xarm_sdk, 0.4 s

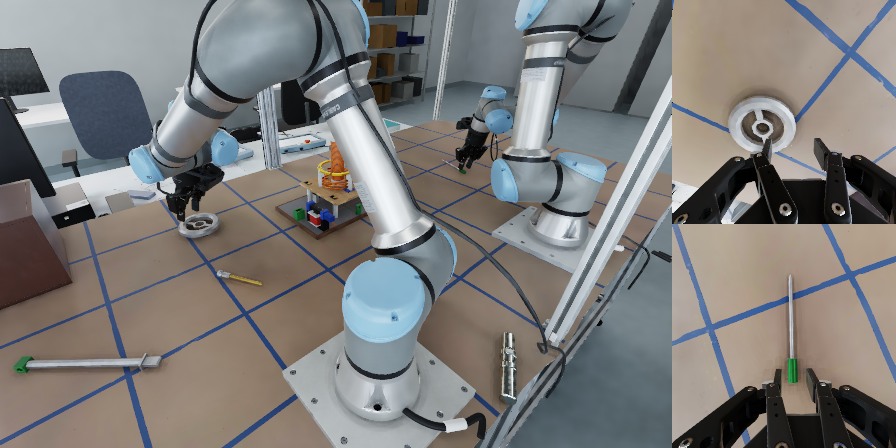R 440 -581 34, 21 -8 -98, -35 -94 0, 34. L 691 464 88, 22 15 -97, -55 83 0, 58. Camera -235 641 579, 66 -52 -54, -63 -78 -1
right.set_servo_cartesian([440.2, -580.8, 33.7, 179.9, -12.8, -20.2])
right.set_gripper_position(335)
left.set_servo_cartesian([691.1, 463.5, 88.2, 179.8, 15.1, -146.4])
left.set_gripper_position(567)

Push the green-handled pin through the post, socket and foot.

right.set_servo_cartesian([442.3, -580.9, 24.4, 179.9, -12.8, -20.1])
right.set_gripper_position(328)
left.set_servo_cartesian([691.1, 463.5, 88.1, 179.9, 15.0, -146.3])
left.set_gripper_position(572)
